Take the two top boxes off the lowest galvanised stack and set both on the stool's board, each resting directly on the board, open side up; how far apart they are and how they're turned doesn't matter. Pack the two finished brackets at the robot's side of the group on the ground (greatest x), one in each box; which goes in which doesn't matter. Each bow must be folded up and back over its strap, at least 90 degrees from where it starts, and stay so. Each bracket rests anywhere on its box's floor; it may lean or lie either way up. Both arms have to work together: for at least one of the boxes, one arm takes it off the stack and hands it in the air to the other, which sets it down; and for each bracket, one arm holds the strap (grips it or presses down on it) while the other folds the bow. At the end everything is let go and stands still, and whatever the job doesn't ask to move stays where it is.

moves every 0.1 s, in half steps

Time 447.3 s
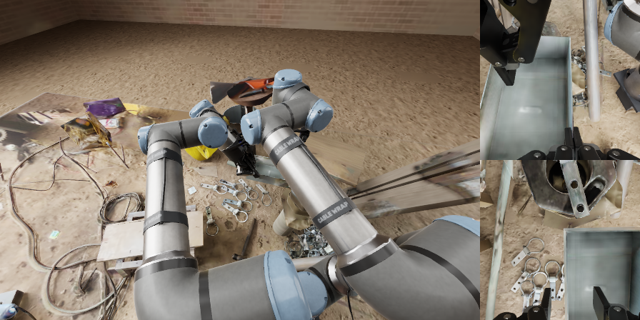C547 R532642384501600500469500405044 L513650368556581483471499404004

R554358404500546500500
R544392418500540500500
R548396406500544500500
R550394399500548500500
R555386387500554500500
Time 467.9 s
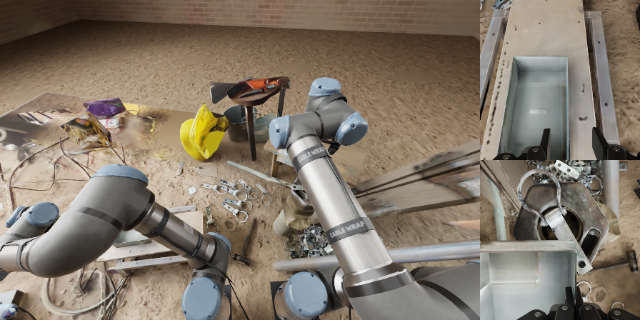C547 R553647379500600500449500414004 L355717337558581508514499401044

R309532566500440500496
R341526548500450500496
R391518531500466500496
R434510516500480500496
R465506509501490501496
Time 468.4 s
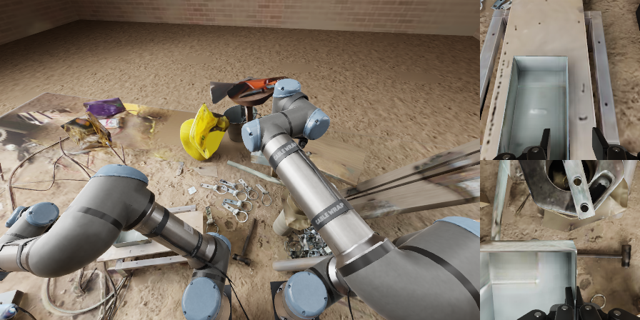C547 R532651385500600500470500405004 L355717337558581508514499401044

R483502505
R493500504
hold
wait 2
L505494512
L519480539500504503500
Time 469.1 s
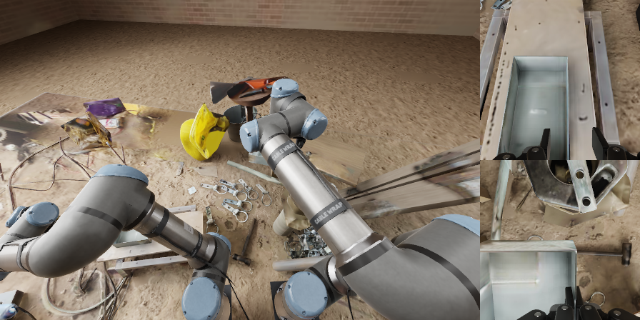C547 R530651386500600500472500404004 L355716337558581508514499401044

L543458585500506503500
L577430638498510504500
L618402687498514507500
L604414659498512504500
L645396684500514506500
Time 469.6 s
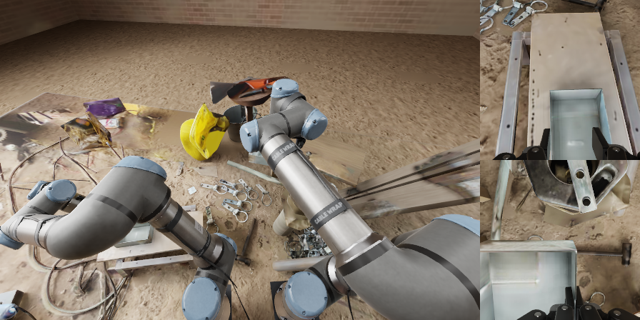C547 R530651386500600500472500404004 L367707357557582504509499400044

L692376704500518506500
L666396665500514506500
L719374682500518506500
L670404630500514503500
L730382643500518503500
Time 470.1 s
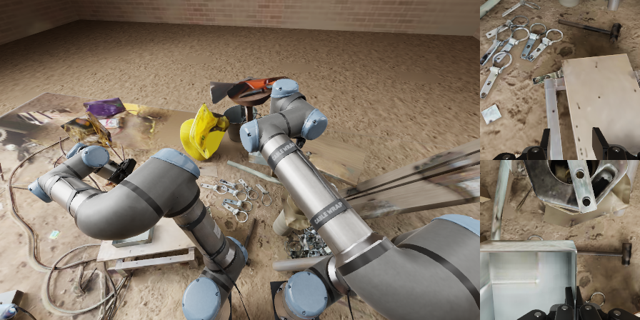C547 R530651386500600500472500404004 L394691383555583499500499400044

L680408605501514501500
L747382615501518501500
L694408582501514501500
L760382581501518499500
L704408557501514499500
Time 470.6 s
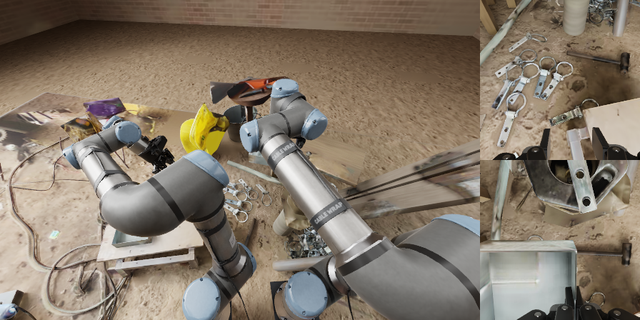C547 R530651386500600500472500404004 L426676399555584495492499400044

L765384548501518499500
L707410530501514499500
L760388515501516499500
L699414504501512499500
L744396486500516497500
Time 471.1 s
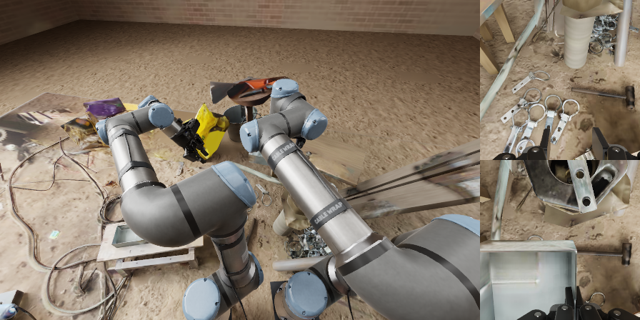C547 R530651386500600500472500404004 L461661404555583491484500401044

L686420484500512497500
L720406464499516496500
L734400444499518496500
L688420450499514496500
L686420438499514496500
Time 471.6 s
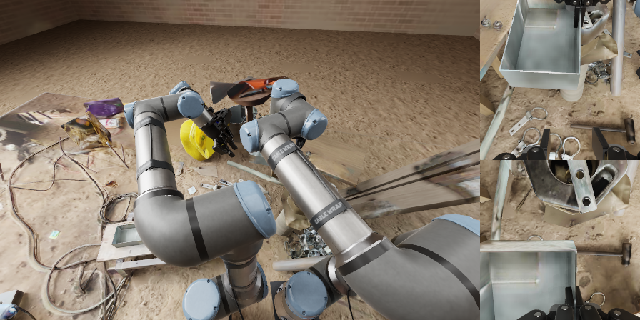C547 R530651386500600500472500404004 L493648399556582486476499403044

L659430438500512497500
L629442446500510497500
L590458460500506497500
L554474473
L529484485
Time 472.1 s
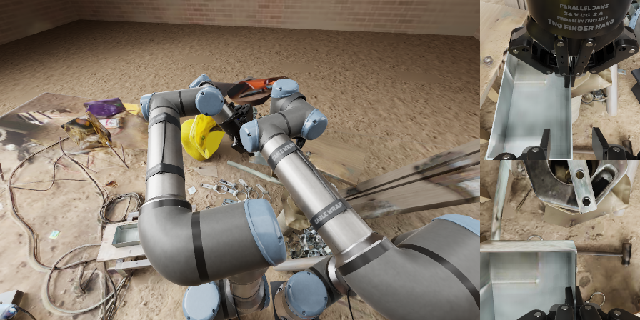C547 R530651386500600500472500404004 L511640392556581483472499404044

L513490491
L506494495
L503496497
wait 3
L506518497
L517558495
L522578494
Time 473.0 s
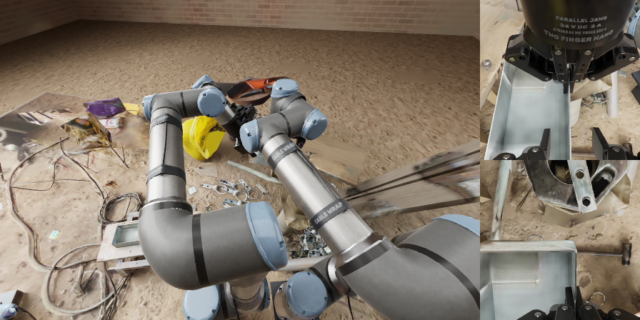C547 R530651386500600500472500404004 L513642391556581483472500404044

L520570495
L514552495
L509530498
L504516499
L501508499
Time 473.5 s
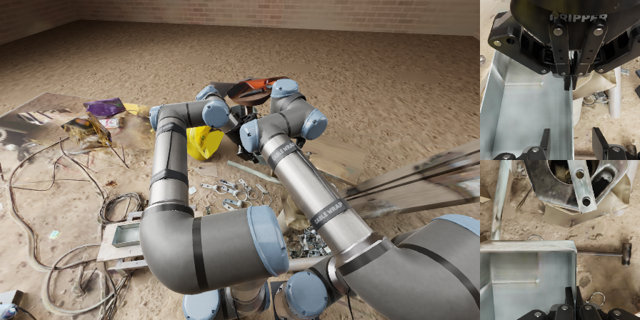C547 R530651386500600500472500404004 L515649390556581483472500404044

L500506500
hold
L500502500500500500460
L500502500500500500460
L500502500500500500460
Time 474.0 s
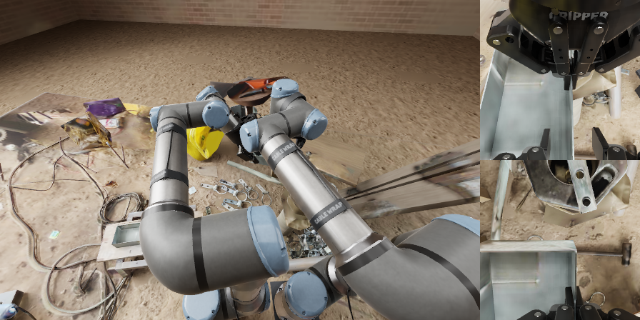C547 R530651386500600500472500404004 L515649390556581483472500404040

hold
L500502500500500500464
L500502500500500500479
L500500500500500500495
hold
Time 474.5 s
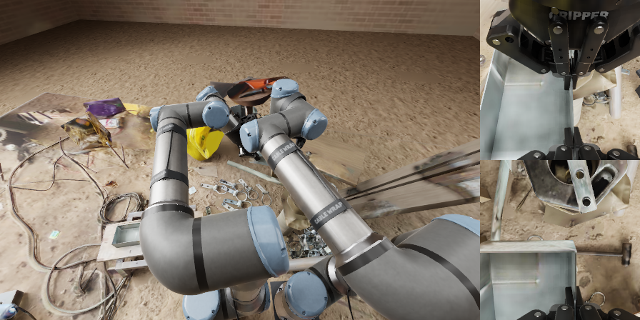C547 R530651386500600500472500404004 L515649390556581483472500404004

hold
R500500500500500500540
R500500500500500500540
R500500500500500500540
R500500500500500500540
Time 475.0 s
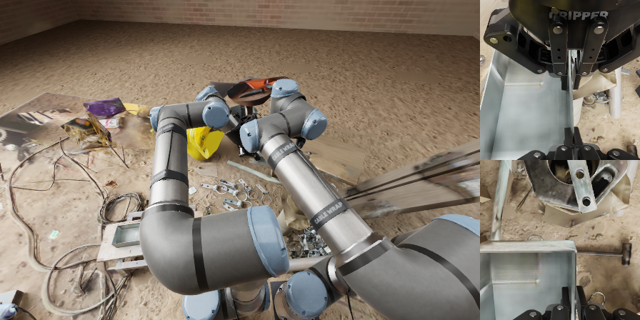C547 R530651386500600500472500404019 L515649390556581483472500404004

R504474499500500500533
R509446498500500500517
R514408498498496507460
R521380500496494517460
R524374506493488531460
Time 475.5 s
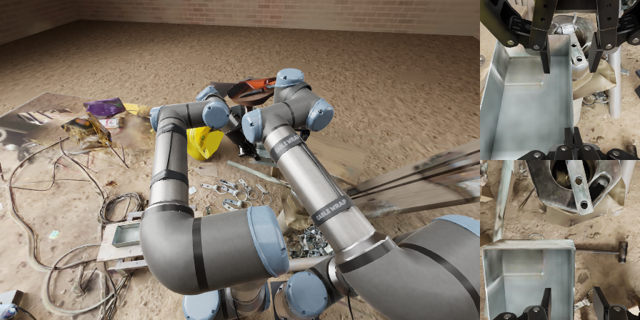C547 R531642386497600500473499404039 L515649390556581483472500404004

R525374510492484542460
R525380513490482552465
R523384517491480556481
R522398515491482553495
R519410515492484548500
